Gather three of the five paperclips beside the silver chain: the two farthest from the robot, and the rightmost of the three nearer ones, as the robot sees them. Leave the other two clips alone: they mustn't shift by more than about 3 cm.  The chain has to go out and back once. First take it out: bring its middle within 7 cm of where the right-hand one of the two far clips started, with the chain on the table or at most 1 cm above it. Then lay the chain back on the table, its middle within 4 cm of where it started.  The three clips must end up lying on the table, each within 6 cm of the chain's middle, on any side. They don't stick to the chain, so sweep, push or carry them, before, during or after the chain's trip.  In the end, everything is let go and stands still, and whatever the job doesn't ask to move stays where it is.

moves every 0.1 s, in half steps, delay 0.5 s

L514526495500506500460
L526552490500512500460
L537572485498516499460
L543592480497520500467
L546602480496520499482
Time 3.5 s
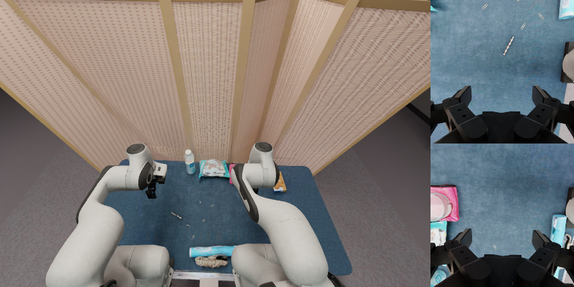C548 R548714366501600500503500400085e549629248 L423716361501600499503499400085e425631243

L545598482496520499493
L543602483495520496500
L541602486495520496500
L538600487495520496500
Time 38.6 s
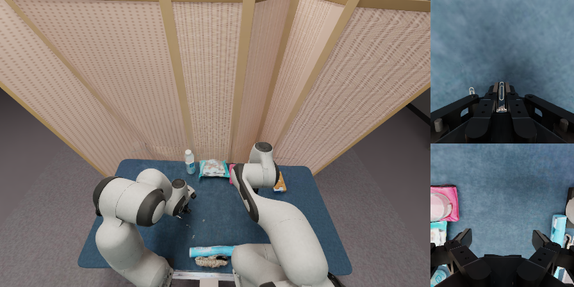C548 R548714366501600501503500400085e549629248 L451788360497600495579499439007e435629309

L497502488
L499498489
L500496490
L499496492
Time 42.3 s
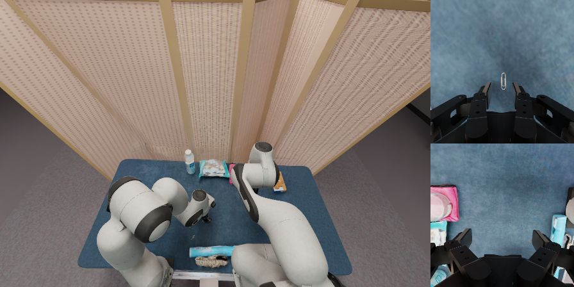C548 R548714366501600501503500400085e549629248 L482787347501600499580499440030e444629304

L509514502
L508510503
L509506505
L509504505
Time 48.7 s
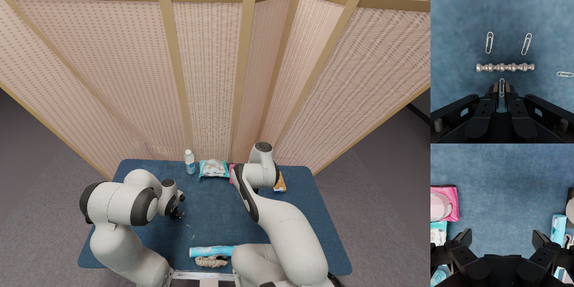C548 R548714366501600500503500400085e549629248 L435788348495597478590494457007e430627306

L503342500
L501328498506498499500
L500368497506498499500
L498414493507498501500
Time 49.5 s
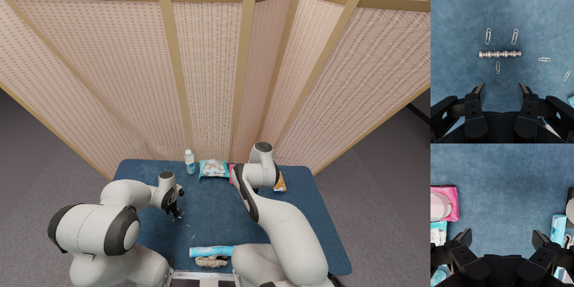C548 R548714366501600500503500400085e549629248 L436769348497597475590492457046e422623285

L494496485499500507500
L494494488
L494494488
L493494489
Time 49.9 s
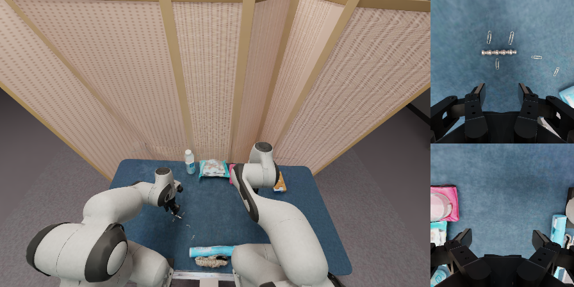C548 R548714366501600500503500400085e549629248 L436762349499598478590491457046e418623274

L493494489
L493494489
L493494489
L493494489
L496494489
L497494490
L499494494
L499494494
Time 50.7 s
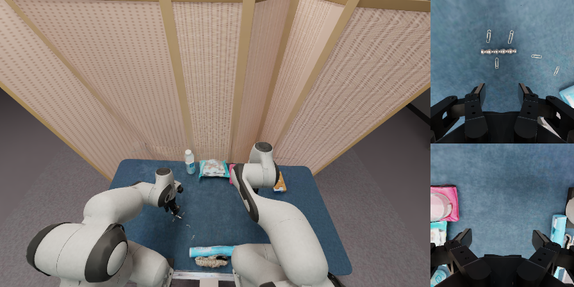C548 R548714366501600500503500400085e549629248 L436762348498597478590492456046e418623274

L498494496
L498494496
L498492496
L498492496
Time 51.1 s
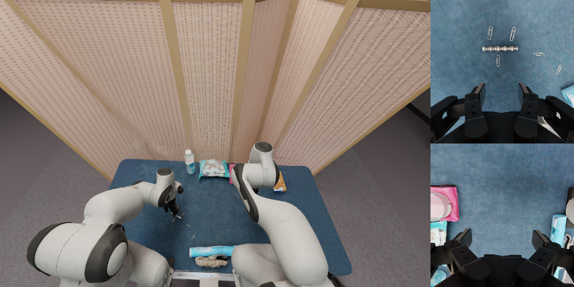C548 R548714366501600500503500400085e549629248 L436762347495597477590494457046e419623274

L500492497
L501492496
L501492496
L501492496
L500492497
L500492497
L500494497
L500494497
L498496496
L498496496
L500496497
L500496497
L500496497
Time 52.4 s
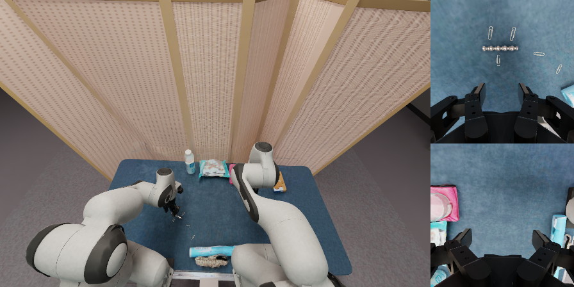C548 R548714366501600500503500400085e549629248 L436762347495597477590494457046e418623274

L500496497
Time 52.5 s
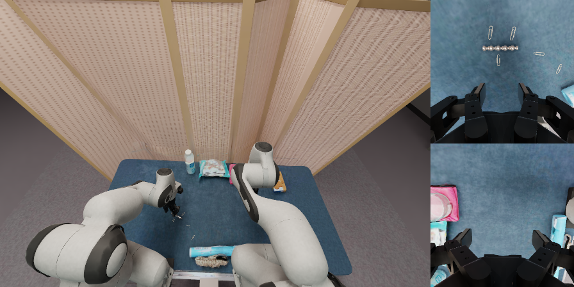C548 R548714366501600500503500400085e549629248 L436762347495597477590494457046e418623274

done
